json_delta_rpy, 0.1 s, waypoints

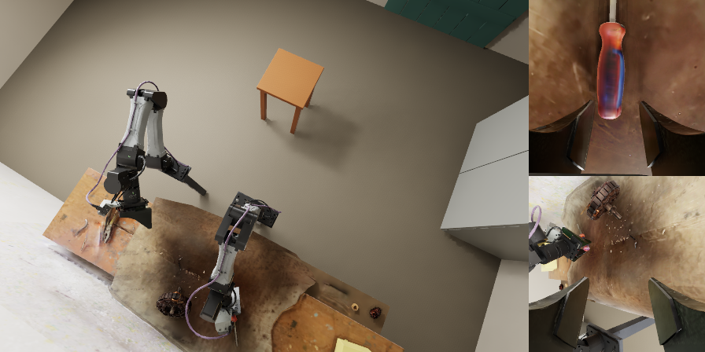R 243 -94 280, 80 42 -42, -4 -67 -74, 69. L 377 309 105, 44 36 -83, 61 -79 -2, 53. Camera 99 328 1278, -21 -11 -97, -45 89 0

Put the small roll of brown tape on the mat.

{"right": {"position": {"x": 1.5, "y": 0.7, "z": -2.4}, "rotation": {"roll": -0.7, "pitch": 0.3, "yaw": -0.3}, "grip": 0.80}, "left": {"position": {"x": -27.0, "y": 31.2, "z": 50.0}, "rotation": {"roll": 0.1, "pitch": -1.4, "yaw": -0.1}, "grip": 0.62}}
